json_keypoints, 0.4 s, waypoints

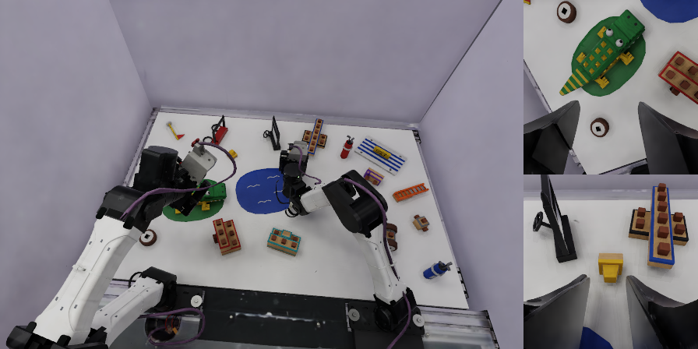R 518 -42 51, 99 -6 -9, -6 -100 0, 39. L 236 263 233, 68 -16 -71, -50 -81 -30, 66. Camera -135 50 882, 56 2 -83, 7 -100 3
{"right": {"points": [399.2, -34.5, 62.5, 520.3, -12.8, 51.2, 516.6, -71.2, 51.4]}, "left": {"points": [153.4, 282.7, 318.1, 213.8, 228.2, 220.0, 257.2, 298.2, 245.8]}}

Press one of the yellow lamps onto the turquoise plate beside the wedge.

{"right": {"points": [417.1, -33.3, 35.6, 538.2, -11.7, 24.5, 534.6, -69.8, 24.4]}, "left": {"points": [153.0, 282.8, 317.6, 212.5, 227.9, 218.8, 256.7, 298.9, 244.8]}}
